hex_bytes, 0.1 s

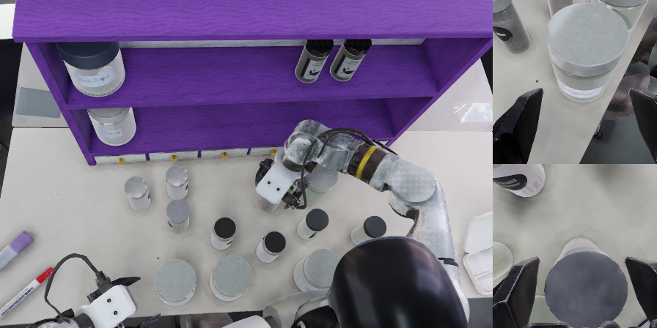R 163 794 287, -17 95 -26, -81 1 59, 65. L -69 765 75, 68 58 46, 56 0 -83, 66. Camera 859, 12 91 40, 99 -13 0

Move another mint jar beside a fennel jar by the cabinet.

8058047FF80A7FC80531C800800800800800800309
